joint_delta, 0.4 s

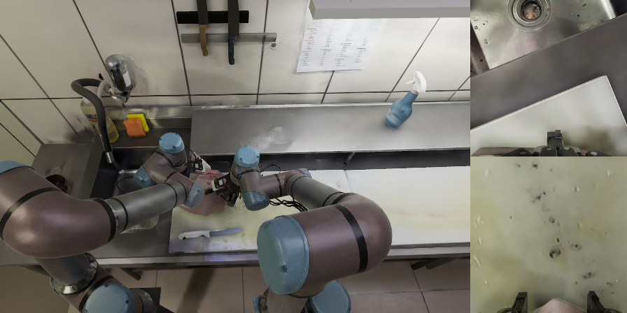R joints 101 -81 129 -142 -82 -61, 405 -43 237, 5 16 -99, -96 29 0, 61. L joints 56 -79 124 -135 -89 80, 456 159 234, 1 1 -100, 92 -40 0, 0. Camera -94 -32 1242, 57 -2 -82, -3 -100 0

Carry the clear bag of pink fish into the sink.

R509503491505500509499 L492496498505498493501
